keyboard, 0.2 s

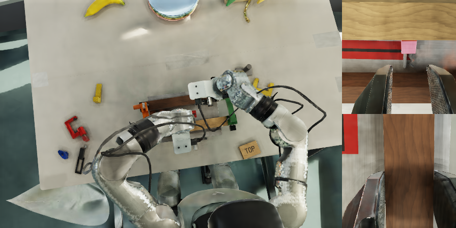R 99 751 173, -42 91 -6, -15 -1 99, 30. L 14 710 91, -5 98 17, -99 -2 -17, 23. Camera 833, 0 99 16, 100 0 0

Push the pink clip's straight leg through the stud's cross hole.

R> x30 L> f11 w1
